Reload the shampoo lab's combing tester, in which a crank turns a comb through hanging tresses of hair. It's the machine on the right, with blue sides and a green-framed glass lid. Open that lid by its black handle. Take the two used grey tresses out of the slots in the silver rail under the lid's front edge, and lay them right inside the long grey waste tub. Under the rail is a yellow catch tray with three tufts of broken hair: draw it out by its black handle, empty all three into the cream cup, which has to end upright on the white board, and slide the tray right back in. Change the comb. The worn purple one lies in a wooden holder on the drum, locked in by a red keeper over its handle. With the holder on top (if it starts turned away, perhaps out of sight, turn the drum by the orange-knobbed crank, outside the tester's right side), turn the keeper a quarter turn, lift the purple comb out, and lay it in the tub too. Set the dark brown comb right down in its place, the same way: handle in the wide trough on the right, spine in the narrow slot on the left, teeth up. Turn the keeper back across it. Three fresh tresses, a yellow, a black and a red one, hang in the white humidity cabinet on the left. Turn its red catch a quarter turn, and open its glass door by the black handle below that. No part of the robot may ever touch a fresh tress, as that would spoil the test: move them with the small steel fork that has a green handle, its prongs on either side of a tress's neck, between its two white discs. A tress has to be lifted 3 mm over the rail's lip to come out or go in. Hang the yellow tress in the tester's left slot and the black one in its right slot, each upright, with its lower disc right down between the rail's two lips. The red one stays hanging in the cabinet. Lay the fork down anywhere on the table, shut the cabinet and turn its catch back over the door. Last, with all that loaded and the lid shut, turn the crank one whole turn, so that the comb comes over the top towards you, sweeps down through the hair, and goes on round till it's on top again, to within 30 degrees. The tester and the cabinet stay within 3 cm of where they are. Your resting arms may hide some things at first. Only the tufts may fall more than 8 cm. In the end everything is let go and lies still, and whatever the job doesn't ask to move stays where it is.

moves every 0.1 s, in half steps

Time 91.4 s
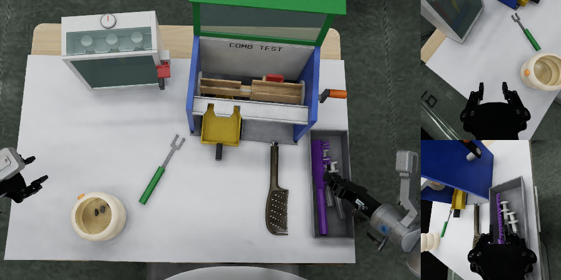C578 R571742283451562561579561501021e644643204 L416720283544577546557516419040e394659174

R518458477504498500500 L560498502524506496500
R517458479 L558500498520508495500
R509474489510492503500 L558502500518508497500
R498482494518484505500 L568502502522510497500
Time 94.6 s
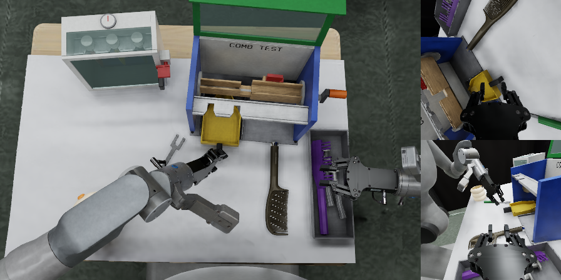C578 R560723281401509507509516598025e639655227 L510739291548581534442558443035e412696226

R480472505524472498500 L560506506507528522500
R480470507526472498500 L558504504509530521500
R480466507526472498500 L556504504509530521500e541484581
R478464507526474496500 L552504501507530520500e539474585
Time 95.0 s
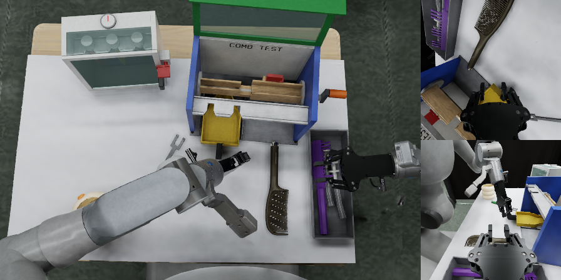C578 R556717282401512489489498599025e637655233 L521741290541587528423549460035e422697240

R478458507526474496500 L548502505509530521500
R476454504526472494500 L548502499509530521500
R476452506526474494500 L548502495509530519500e548468569
R476446504528474496500 L548500495509532517500e541456571
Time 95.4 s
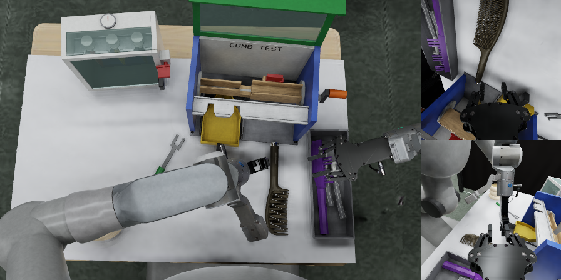C578 R552708283406520474470481593025e636652237 L530743289534591524410539481035e432692253

R474444502528474496500 L542498501511534519500
R474438502530476498500 L542496495509534517500
R474436500532478498500 L543496489507532514500
R476436498532478502500 L524498494505518508500e525454544
